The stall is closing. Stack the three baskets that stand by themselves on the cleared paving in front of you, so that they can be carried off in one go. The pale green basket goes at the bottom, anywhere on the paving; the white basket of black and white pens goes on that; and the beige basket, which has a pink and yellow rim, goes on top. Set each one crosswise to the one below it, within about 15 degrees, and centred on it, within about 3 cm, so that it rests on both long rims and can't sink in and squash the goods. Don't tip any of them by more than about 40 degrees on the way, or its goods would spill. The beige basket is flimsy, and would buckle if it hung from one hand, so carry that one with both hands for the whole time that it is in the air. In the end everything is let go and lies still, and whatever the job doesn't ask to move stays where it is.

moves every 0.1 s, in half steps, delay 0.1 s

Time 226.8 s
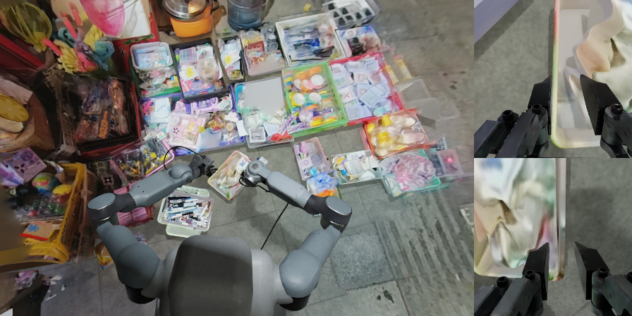C571 R519864340489599509577514438024e596764281 L480868362546582534575485436025e384762283

R500528502e487524489 L505524520
R498510496 L499510508
L496502504
hold
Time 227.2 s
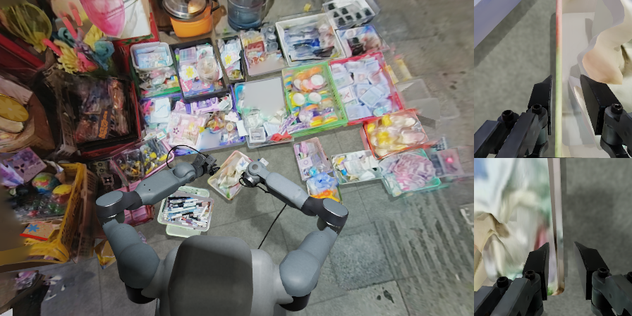C571 R519867340490599509576514437024e594767280 L481872364546582535575486435025e388765286

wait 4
R496514502 L504510506
R494528504 L511522509
R492550505502502500500 L517538515498502500500
R492564505 L519550517
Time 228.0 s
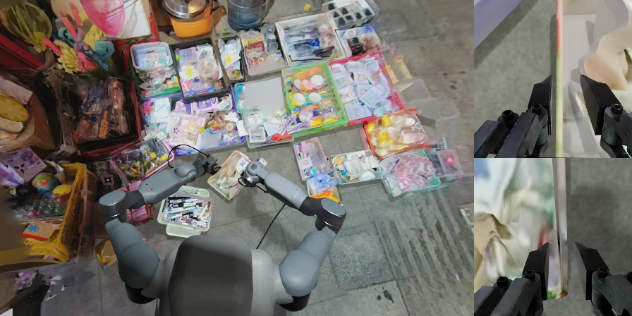C571 R517872342489599510576515437024e592769280 L484875366547581534574485434025e392766287

R494562498 L517548521
R498554502 L513544519
R502542502e479524491 L509536513
R502532500e483522489 L505528512
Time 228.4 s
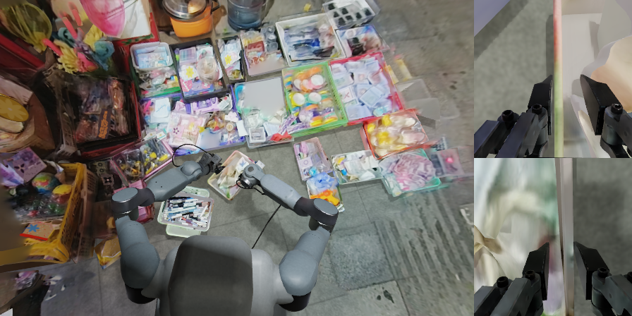C571 R516882342489599510576515437024e587772280 L488884369547582534574485434025e400770290

R500520500 L503518508
R500512502 L500512504
R500506502500500500476 L498508500500500500475
R500504502500500500476 L498504500500500500475
